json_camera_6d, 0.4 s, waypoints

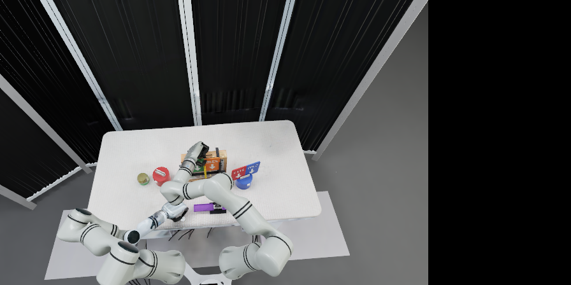R -38 82 1148, 39 49 78, -11 -82 56, 4, tips -13 101 100, -31 108 129, -29 87 77, -41 86 60, -60 81 54. L -159 371 1210, 39 75 53, 66 -63 41, 0, tips 13 98 100, 39 103 131, 36 84 80, 49 85 63, 64 81 53. Camera 1233, -1 -55 -83
{"right": {"position": [-0.038, 0.082, 1.148], "rotation": [-0.915, 0.303, 0.267, -0.106, -0.819, 0.564], "gripper": 0.004, "thumb": [-0.013, 0.101, 0.100], "index": [-0.031, 0.108, 0.129], "middle": [-0.029, 0.087, 0.077], "ring": [-0.041, 0.086, 0.060], "little": [-0.060, 0.081, 0.054]}, "left": {"position": [-0.159, 0.371, 1.210], "rotation": [-0.646, -0.190, 0.740, 0.657, -0.633, 0.410], "gripper": 0.000, "thumb": [0.013, 0.098, 0.100], "index": [0.039, 0.103, 0.131], "middle": [0.036, 0.084, 0.080], "ring": [0.049, 0.085, 0.063], "little": [0.064, 0.081, 0.053]}}

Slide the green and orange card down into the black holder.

{"right": {"position": [-0.037, 0.086, 1.153], "rotation": [-0.920, 0.294, 0.260, -0.106, -0.824, 0.556], "gripper": 0.000, "thumb": [-0.013, 0.101, 0.101], "index": [-0.031, 0.108, 0.129], "middle": [-0.029, 0.087, 0.077], "ring": [-0.041, 0.086, 0.060], "little": [-0.060, 0.081, 0.055]}, "left": {"position": [-0.159, 0.371, 1.210], "rotation": [-0.646, -0.189, 0.739, 0.655, -0.634, 0.411], "gripper": 0.000, "thumb": [0.013, 0.098, 0.101], "index": [0.039, 0.102, 0.131], "middle": [0.036, 0.084, 0.080], "ring": [0.049, 0.085, 0.063], "little": [0.064, 0.081, 0.053]}}
